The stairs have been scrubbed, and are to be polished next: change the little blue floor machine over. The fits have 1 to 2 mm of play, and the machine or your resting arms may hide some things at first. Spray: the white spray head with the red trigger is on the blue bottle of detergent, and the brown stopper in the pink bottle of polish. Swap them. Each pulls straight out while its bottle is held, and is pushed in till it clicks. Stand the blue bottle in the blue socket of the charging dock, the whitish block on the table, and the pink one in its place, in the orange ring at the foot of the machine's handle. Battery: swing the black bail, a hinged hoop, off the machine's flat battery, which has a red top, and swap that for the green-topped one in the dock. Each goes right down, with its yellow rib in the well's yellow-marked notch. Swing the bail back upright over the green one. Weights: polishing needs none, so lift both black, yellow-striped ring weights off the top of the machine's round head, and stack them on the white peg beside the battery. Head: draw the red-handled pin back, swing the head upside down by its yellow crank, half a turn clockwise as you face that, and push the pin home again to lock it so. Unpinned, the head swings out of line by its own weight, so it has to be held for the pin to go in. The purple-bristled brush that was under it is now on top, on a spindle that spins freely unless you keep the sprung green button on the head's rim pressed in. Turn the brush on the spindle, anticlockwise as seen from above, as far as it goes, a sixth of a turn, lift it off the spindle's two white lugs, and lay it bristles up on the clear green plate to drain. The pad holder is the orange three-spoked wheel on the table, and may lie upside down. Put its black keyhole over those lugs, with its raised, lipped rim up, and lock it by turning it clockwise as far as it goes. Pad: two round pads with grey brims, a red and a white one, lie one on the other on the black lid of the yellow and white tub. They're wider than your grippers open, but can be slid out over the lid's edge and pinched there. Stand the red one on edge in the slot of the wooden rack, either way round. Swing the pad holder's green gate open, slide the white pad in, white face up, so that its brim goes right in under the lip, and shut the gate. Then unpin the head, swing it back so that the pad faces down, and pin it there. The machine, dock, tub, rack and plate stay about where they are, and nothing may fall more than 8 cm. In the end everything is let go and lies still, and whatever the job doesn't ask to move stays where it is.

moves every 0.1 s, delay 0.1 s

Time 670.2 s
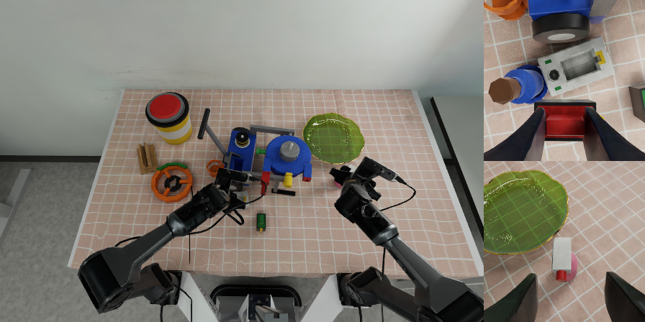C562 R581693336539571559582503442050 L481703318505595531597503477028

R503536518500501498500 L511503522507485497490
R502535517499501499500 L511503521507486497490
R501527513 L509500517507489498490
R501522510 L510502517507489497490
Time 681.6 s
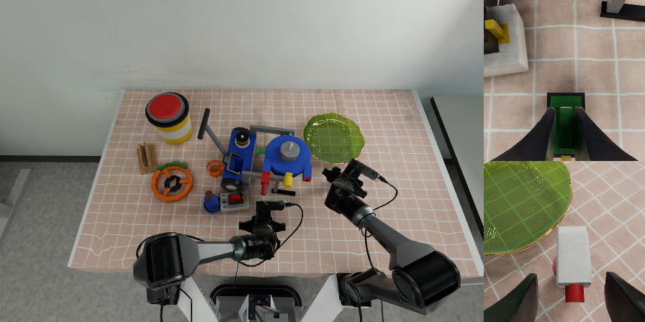C562 R583712344542571556580500441050 L510728309503587549600499495011

L501500500500500500490
L501500499499500500490
L501500500500500500490
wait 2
L501495500
L501490500
L502476501500500499490
L502462502501501498490
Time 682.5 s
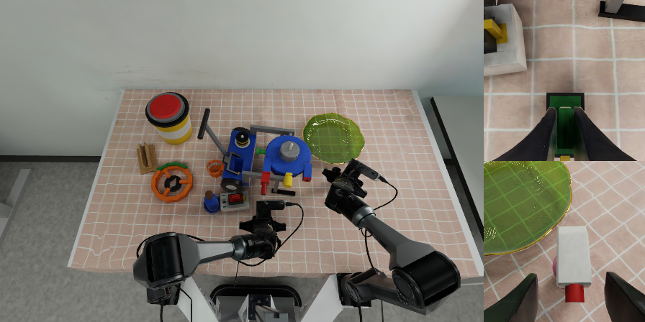C562 R583712344542571556580500441050 L511727309503588548600499495011

L504445505503502495490
L506434507504503493490
L504428507504505493490
L501427505504505493490
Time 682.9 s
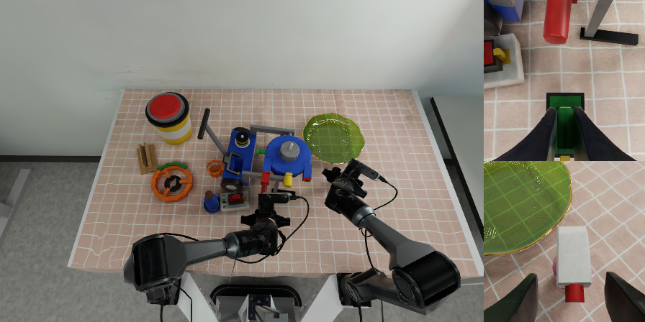C562 R583712344542571556580500441050 L514712310509587549599494492011

L496428504504506493490
L492430504504506493490
L490436512504507495490
L489441519505508497490
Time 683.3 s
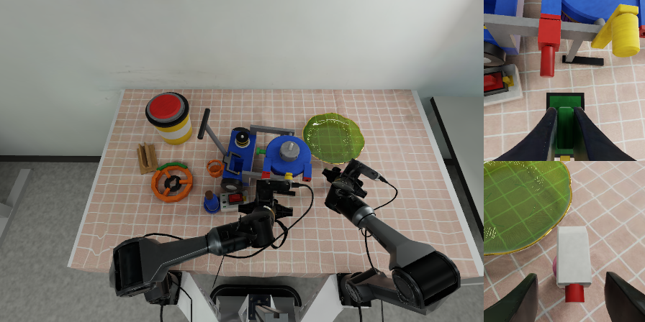C562 R583712344542571556580500441050 L514690313519584551598487485011

L487449531507509501490
L485454540508509504490
L484462542508508505490
L485470540508507506490
